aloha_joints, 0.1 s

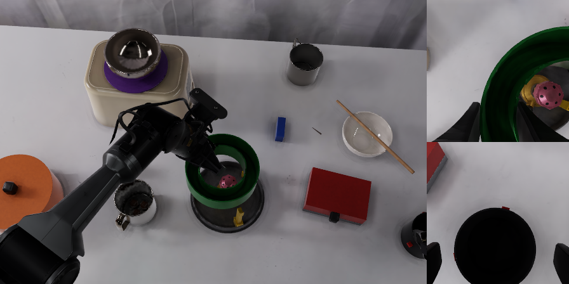R joints -54 86 -44 37 45 -86, 263 -435 103, 48 12 -87, 25 -97 1, 98. L joints -33 104 -89 -6 56 13, 379 57 175, 29 -24 -93, -65 -76 0, 29. Camera 5 6 981, 43 3 -90, 7 -100 0
[-0.577, 1.822, -1.552, -0.100, 0.976, 0.223, 0.29, -0.936, 1.497, -0.760, 0.651, 0.787, -1.499, 0.99]

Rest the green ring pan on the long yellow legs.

[-0.581, 1.812, -1.559, -0.107, 0.969, 0.223, 0.00, -0.936, 1.497, -0.760, 0.651, 0.787, -1.499, 1.00]
